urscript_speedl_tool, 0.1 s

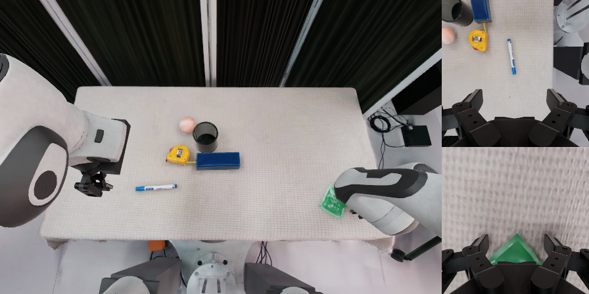R 471 830 126, 1 100 1, 11 1 -99, 75. L -232 517 149, 1 100 1, -7 1 -100, 85. Camera 840, 2 93 36, 100 -2 0

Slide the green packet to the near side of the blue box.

speedl(in_tool([-0.101, -0.005, -0.002, -0.01, 0.04, 0.17]), a=5) # right
rq_move(30) # right
speedl(in_tool([0.000, 0.000, 0.000, 0.00, 0.00, 0.00]), a=5) # left
rq_move(0) # left
